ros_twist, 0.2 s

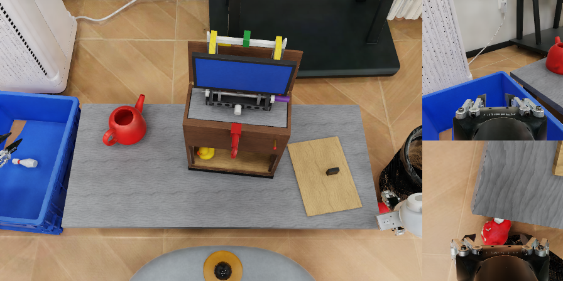R 386 -517 73, 29 -15 -94, 94 25 25, 85. L 559 595 249, 82 -39 -42, -47 -88 -10, 37. Camera 84 27 1233, 43 0 -90, 0 -100 0

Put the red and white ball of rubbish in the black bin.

right_twist: {linear: {x: 0.019, y: -0.006, z: -0.066}, angular: {x: 0.01, y: 0.01, z: -0.01}}
right_gripper: {position: 0.085}
left_twist: {linear: {x: 0.000, y: 0.000, z: 0.000}, angular: {x: 0.00, y: 0.00, z: 0.00}}
left_gripper: {position: 0.037}
